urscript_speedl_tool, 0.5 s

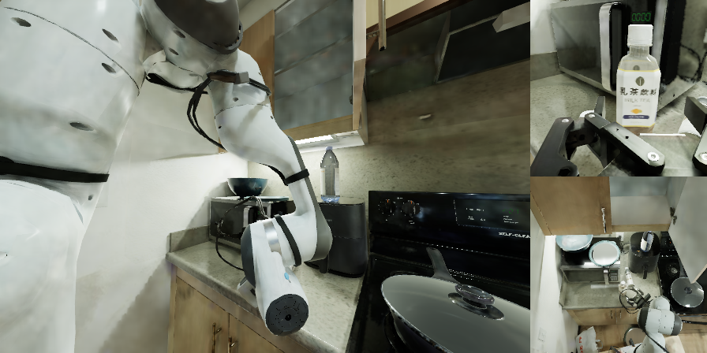R -7 220 599, -13 6 99, 99 0 13, 87. Camera 359, 0 -6 100, 100 -1 0

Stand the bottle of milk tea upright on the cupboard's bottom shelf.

speedl(in_tool([0.000, -0.001, 0.109, 0.00, 0.01, -0.01]), a=5)
rq_move(2)
